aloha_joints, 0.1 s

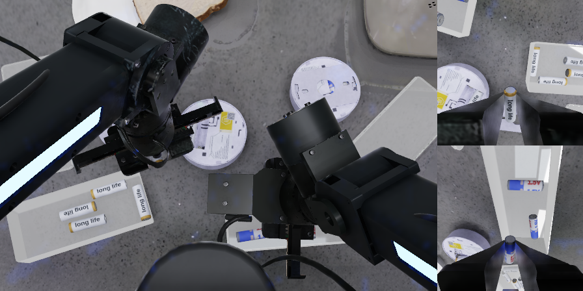R joints 28 102 50 -19 -8 -59, 291 -69 72, 17 27 -95, -99 6 -16, 13. L joints -28 121 86 -55 -1 -50, 343 72 95, -3 2 -100, -37 93 3, 13. Camera 158 -4 719, 30 0 -95, -2 -100 0
[-0.489, 2.112, 1.498, -0.956, -0.020, -0.867, 0.15, 0.487, 1.788, 0.869, -0.332, -0.148, -1.025, 0.16]

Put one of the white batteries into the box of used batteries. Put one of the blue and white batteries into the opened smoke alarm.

[-0.423, 1.989, 1.299, -0.883, -0.045, -1.273, 0.00, 0.520, 1.832, 1.051, -0.509, -0.119, -0.699, 0.00]
